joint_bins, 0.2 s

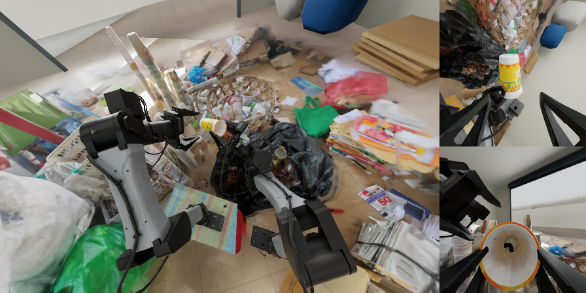R joints 32 94 45 79 -34 19, 310 140 599, 30 85 42, 94 -33 -1, 61. L joints 34 79 110 -91 49 -58, 271 200 646, 69 -45 -56, 63 1 78, 81. Camera 56 0 966, 43 26 -87, 29 -95 -14

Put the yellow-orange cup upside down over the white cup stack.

128 128 127 128 129 128 141 128 130 129 127 128 128 209
